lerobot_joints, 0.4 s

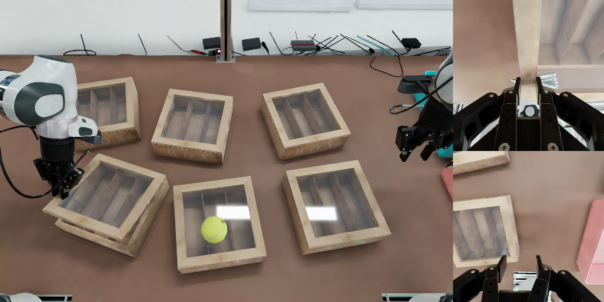R joints 9 -20 0 -143 0 110 8, 354 -464 254, -22 -3 -98, 3 -100 2, 50. L joints -5 4 -10 -138 2 105 3, 303 443 148, -56 19 -81, -34 -94 1, 24. Camera -4 1 881, 51 0 -86, 0 -100 0
{"right_j1.pos": 8.8, "right_j2.pos": -19.8, "right_j3.pos": 0.5, "right_j4.pos": -142.7, "right_j5.pos": 0.4, "right_j6.pos": 110.4, "right_j7.pos": 7.7, "right_grip.pos": 56, "left_j1.pos": -5.5, "left_j2.pos": 3.5, "left_j3.pos": -10.2, "left_j4.pos": -137.9, "left_j5.pos": 2.0, "left_j6.pos": 105.2, "left_j7.pos": 2.5, "left_grip.pos": 28}

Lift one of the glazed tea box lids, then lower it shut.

{"right_j1.pos": 11.1, "right_j2.pos": -23.7, "right_j3.pos": 1.7, "right_j4.pos": -153.2, "right_j5.pos": 2.3, "right_j6.pos": 117.0, "right_j7.pos": 7.0, "right_grip.pos": 56, "left_j1.pos": -5.2, "left_j2.pos": -5.2, "left_j3.pos": -10.1, "left_j4.pos": -148.9, "left_j5.pos": 0.8, "left_j6.pos": 114.6, "left_j7.pos": 3.8, "left_grip.pos": 0}
